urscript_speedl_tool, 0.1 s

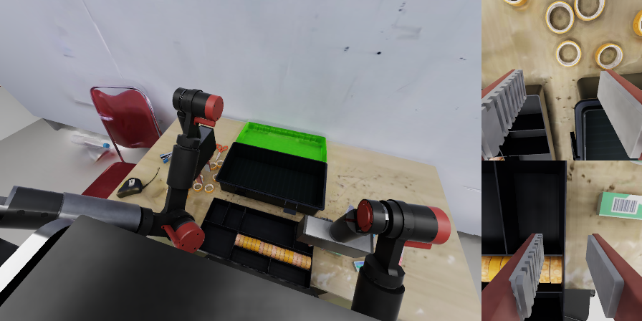R 206 577 158, 5 99 13, 95 0 -31, 29. L -134 545 375, 0 100 0, 40 0 92, 47. Base. Head 18 52. Camera 660, -1 78 62, 100 1 0

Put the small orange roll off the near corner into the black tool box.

speedl(in_tool([0.000, 0.000, 0.000, 0.00, 0.00, 0.00]), a=5) # right
rq_move(151) # right
speedl(in_tool([0.002, 0.003, -0.004, 0.00, 0.00, 0.00]), a=5) # left
rq_move(87) # left
set_base([0.000, 0.000, 0.00])
set_head([0.00, 0.00])
